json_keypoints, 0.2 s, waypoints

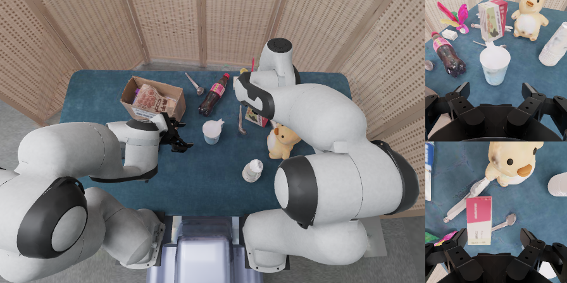R 477 -216 199, -2 -3 -100, -89 45 0, 85. L 353 77 153, 29 -68 -67, -91 -41 1, 85. Camera -15 -27 1081, 35 0 -94, 3 -100 1
{"right": {"points": [479.2, -211.7, 319.4, 524.1, -239.2, 199.5, 430.6, -192.0, 199.4]}, "left": {"points": [317.9, 159.1, 233.8, 305.0, 56.0, 154.1, 400.9, 98.5, 152.5]}}

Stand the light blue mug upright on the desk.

{"right": {"points": [490.6, -219.9, 320.6, 536.0, -246.4, 200.7, 442.8, -198.5, 200.6]}, "left": {"points": [321.5, 149.3, 222.0, 310.4, 44.9, 143.6, 406.0, 88.2, 142.8]}}
